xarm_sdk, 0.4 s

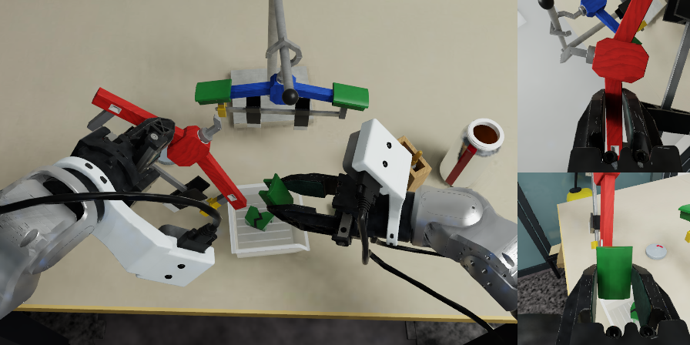R 296 -25 180, 26 94 -21, 95 -28 -10, 27. L 326 89 255, 78 -37 -50, -24 56 -79, 14. Camera 68 -2 670, 46 0 -89, 0 -100 0
right.set_servo_cartesian([295.9, -25.4, 179.9, -153.0, -76.6, 47.0])
right.set_gripper_position(282)
left.set_servo_cartesian([326.1, 89.0, 254.8, -122.4, 20.3, -128.1])
left.set_gripper_position(146)

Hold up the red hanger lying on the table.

right.set_servo_cartesian([298.9, -19.3, 175.7, -155.8, -76.6, 48.8])
right.set_gripper_position(0)
left.set_servo_cartesian([328.0, 82.3, 270.9, -120.1, 24.7, -130.1])
left.set_gripper_position(0)
